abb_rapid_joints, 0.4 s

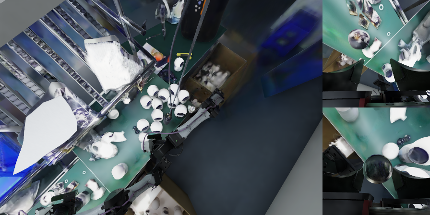R joints 81 134 119 -36 22 24, 143 224 221, 46 52 -72, 75 -66 1, 81. L joints 56 127 134 -76 11 10, 285 718 303, 36 18 -91, 67 -73 12, 86. Camera 133 155 1114, 15 -18 -97, -77 -64 0
T_ROB_R: MoveAbsJ [80.8,134.5,119.5,-35.7,22.0,23.9], vmax, fine, tool0;
T_ROB_R: g_MoveTo 81.5;
T_ROB_L: MoveAbsJ [56.3,126.7,133.5,-75.5,11.5,10.3], vmax, fine, tool0;
T_ROB_L: g_MoveTo 86.5;

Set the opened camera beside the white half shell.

T_ROB_R: MoveAbsJ [80.8,135.1,117.9,-35.1,21.6,24.1], vmax, fine, tool0;
T_ROB_R: g_MoveTo 56.7;
T_ROB_L: g_MoveTo 87.0;
